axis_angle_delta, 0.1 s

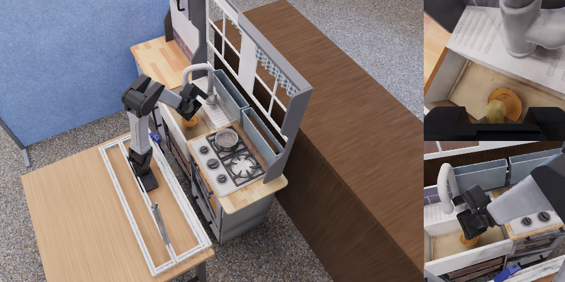R 293 202 -28, 39 46 -80, 41 -86 -30, 28. Camera -66 -733 1209, 27 50 -83, 88 -47 0

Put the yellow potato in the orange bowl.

position: 0.4 -0.3 -0.8; rotation: -0.85 0.16 -0.49 1.9; gripper: 2.2
